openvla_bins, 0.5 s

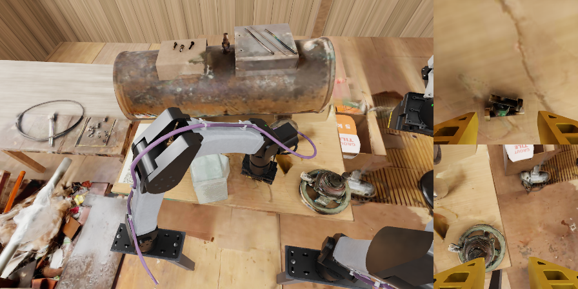R 404 -41 469, 22 15 96, 94 24 -25, 29. L 136 105 726, 12 50 85, 91 29 -30, 42. Camera 694, -7 -55 -83

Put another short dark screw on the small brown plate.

128 128 128 128 128 128 79 127 132 133 126 125 130 116
